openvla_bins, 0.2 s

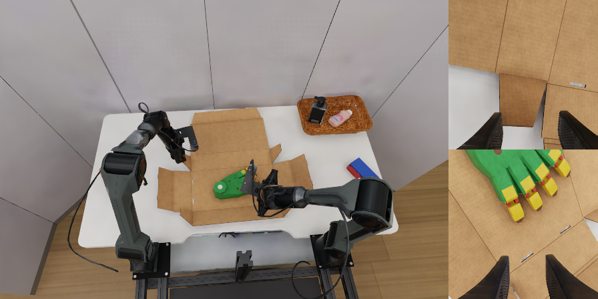R 148 150 987, 5 7 100, 31 -95 5, 29. L -169 20 1089, 25 53 81, 31 75 -59, 45. Camera 1051, -2 -48 -88

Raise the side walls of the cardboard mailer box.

121 138 121 139 127 109 77 129 128 128 129 126 139 132
